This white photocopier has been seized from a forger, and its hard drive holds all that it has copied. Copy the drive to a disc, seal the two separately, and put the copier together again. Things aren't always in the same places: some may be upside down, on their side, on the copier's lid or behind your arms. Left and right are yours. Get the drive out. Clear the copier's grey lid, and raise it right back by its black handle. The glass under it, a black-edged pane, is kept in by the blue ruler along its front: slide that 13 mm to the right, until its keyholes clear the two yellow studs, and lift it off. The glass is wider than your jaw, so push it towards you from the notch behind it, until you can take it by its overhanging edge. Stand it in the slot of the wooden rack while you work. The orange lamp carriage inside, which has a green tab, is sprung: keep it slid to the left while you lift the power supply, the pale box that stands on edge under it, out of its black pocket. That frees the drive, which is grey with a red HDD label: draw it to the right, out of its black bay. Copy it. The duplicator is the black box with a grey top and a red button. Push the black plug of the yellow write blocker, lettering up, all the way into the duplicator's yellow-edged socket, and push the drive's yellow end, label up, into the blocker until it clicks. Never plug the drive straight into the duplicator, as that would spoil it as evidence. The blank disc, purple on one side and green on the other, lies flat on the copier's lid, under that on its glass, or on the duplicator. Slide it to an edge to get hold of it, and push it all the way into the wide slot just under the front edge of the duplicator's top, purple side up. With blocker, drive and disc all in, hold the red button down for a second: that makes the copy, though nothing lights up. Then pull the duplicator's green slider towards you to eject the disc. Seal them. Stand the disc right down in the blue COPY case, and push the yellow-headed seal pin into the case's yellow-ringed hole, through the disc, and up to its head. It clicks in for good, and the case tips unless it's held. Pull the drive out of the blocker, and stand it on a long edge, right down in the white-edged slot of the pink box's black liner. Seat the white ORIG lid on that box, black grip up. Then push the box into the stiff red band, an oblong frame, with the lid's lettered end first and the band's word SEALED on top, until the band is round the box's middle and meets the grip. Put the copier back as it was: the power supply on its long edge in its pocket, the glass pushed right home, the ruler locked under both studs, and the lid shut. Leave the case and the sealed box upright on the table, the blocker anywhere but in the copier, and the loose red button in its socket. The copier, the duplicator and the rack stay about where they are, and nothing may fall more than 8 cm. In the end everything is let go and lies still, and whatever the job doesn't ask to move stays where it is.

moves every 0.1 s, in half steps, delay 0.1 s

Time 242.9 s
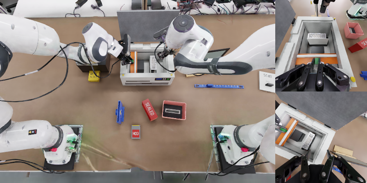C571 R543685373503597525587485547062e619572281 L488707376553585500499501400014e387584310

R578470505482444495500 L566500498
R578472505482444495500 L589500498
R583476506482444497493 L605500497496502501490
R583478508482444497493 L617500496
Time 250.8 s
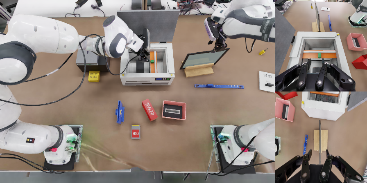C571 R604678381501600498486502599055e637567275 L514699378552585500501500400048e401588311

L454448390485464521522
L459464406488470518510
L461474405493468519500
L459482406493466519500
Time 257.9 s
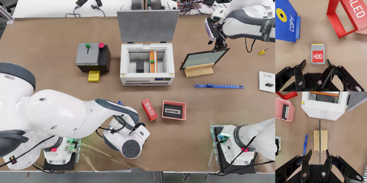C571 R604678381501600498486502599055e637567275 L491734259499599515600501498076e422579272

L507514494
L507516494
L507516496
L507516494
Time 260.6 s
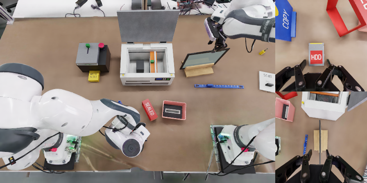C571 R604678381501600498486502599055e637567275 L492738258501599513600500498076e425581273

L498500501500500500460
L500500500500500500460
L500500500
L500500500500500500504
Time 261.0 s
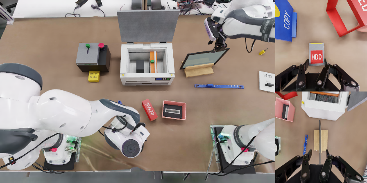C571 R604678381501600498486502599055e637567275 L492738258501599514600500498056e425581273

hold
hold
hold
hold
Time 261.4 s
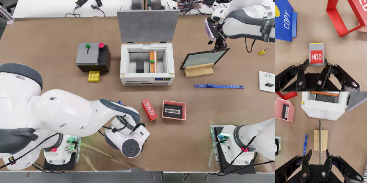C571 R604678381501600498486502599055e637567275 L492738258501599514600500498060e425581273

hold
L500496500
L500494500
L500494500500500500460
L500494500500500500460
L500494500500500500460
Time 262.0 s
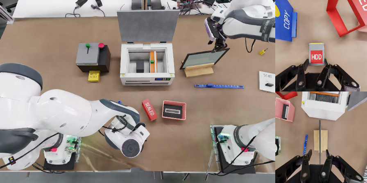C571 R604678381501600498486502599055e637567275 L492738258501599514600500498057e425581273

L500494500500500500460
L500494500500500500460
L500494500500500500460
L500494500
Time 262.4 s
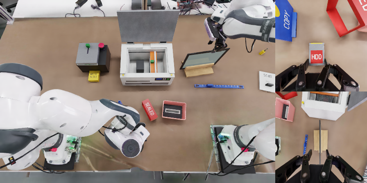C571 R604678381501600498486502599055e637567275 L492738258501599514600500498056e425581273

L500494500
L500494500
L501496502
L499496504
L499496504
L499498502
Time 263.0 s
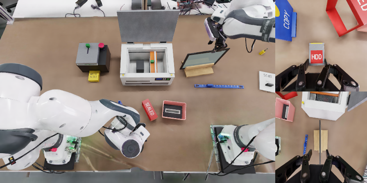C571 R604678381501600498486502599055e637567275 L493738258501599514600499498056e424581273

hold
hold
hold
hold
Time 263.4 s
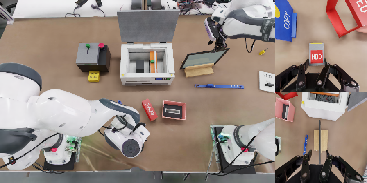C571 R604678381501600498486502599055e637567275 L493737258501599514600499498056e424580273

hold
hold
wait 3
L499476504
L500454506
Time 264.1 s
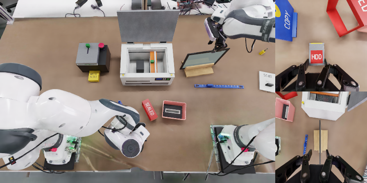C571 R604678381501600498486502599055e637567275 L492737258501599514600500498056e424580272

L492428523503500503490
L485410542505500505490
L475398567508498506490
L470394583508498506490
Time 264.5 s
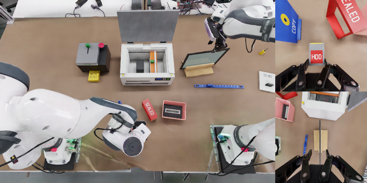C571 R604678381501600498486502599055e637567275 L491729260497599513600503499056e417576270

L464398600510498506490
L462404608510498507490
L465422604510498506490
L469436594507498504490
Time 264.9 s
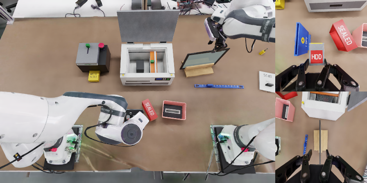C571 R604678381501600498486502599055e637567275 L486714275492598516600508500056e404569264

L474450584505500503490
L472460583503500503490
L470466585
L470468585502498501490
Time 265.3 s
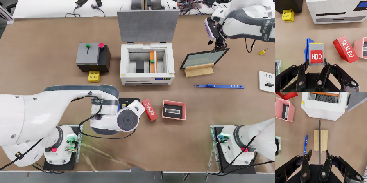C571 R604678381501600498486502599055e637567275 L480707288488598519599512501056e396567259

L464472585
L460474584502498501490
L458478579
L451482576
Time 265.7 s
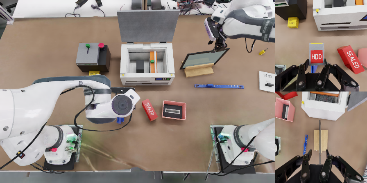C571 R604678381501600498486502599055e637567275 L473704300486597519599514501056e392566258

L446486574
L446488567
L441494564502502493490
L438498561502502491490
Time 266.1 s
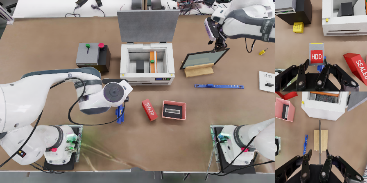C571 R604678381501600498486502599055e637567275 L463703310484597519599516502056e389565256

L439500557502502491490
L434506554502502491490
L433510550501502489490
L431512549501502489490
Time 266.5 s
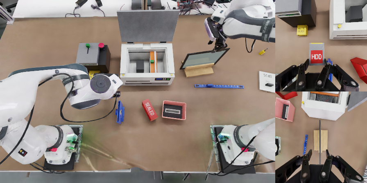C571 R604678381501600498486502599055e637567275 L452705317486597518599515501056e385565254

L452508536502502491490
L452512535502502491490
L449516533501502489490
L440522538501502487490
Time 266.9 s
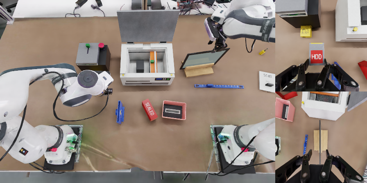C571 R604678381501600498486502599055e637567275 L441708322488598516599512501056e382565253

L451518533501502489490
L449524531501502489490
L449528531501504489490
L451532531501504489490
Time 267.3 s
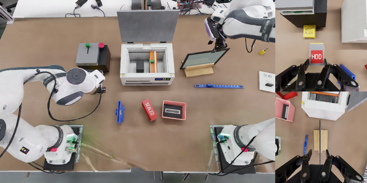C571 R604678381501600498486502599055e637567275 L432712325492599515600508500056e381565254

L445544532501504489490
L445556532499504490490
L454556530498504492490
L465562529498504494490
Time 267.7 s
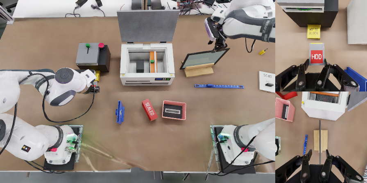C571 R604678381501600498486502599055e637567275 L422717328497599515600503500056e381565258

L475562530498506494490
L483560528498506494490
L493556525496504495490
L501550525
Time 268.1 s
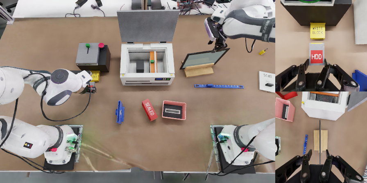C571 R604678381501600498486502599055e637567275 L415724330499599514600502497056e384565267

L510544528
L515538529
L515536529
L516534527
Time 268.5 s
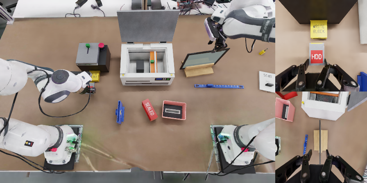C571 R604678381501600498486502599055e637567275 L414729331499599513600501496056e385567277

L517534522
L518534520
L519528517
L517524516
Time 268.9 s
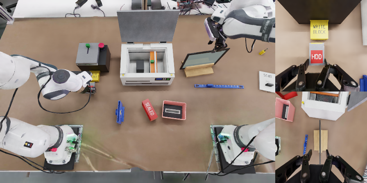C571 R604678381501600498486502599055e637567275 L413731332500599513600501497056e385569282

L516520514
L514516513
L514514513
L512512511
